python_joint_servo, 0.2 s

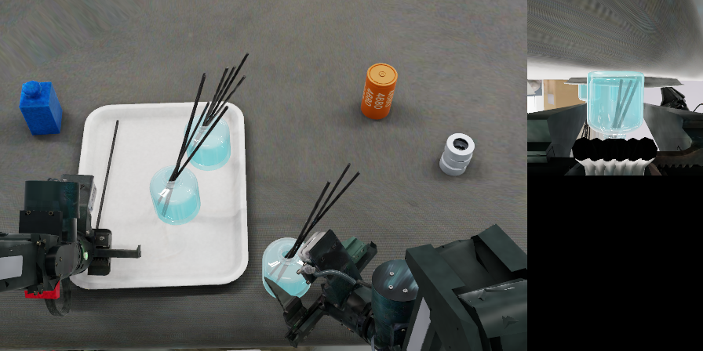R joints 16 132 40 77 -30 -11, 404 -39 44, 63 72 -27, -76 65 -1, 68. L joints -6 117 58 2 -2 0, 440 238 17, 51 -1 -86, 3 100 0, 13. Camera -3 -9 879, 55 1 -83, 1 -100 0
right.servo_j([0.272, 2.310, 0.694, 1.348, -0.530, -0.187])
right.gripper.move(0.068)
left.servo_j([-0.101, 2.043, 1.011, 0.027, -0.034, 0.001])
left.gripper.move(0.013)

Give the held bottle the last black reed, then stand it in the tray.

right.servo_j([0.275, 2.305, 0.693, 1.324, -0.524, -0.190])
right.gripper.move(0.055)
left.servo_j([-0.100, 2.064, 1.011, 0.034, -0.034, 0.002])
left.gripper.move(0.010)
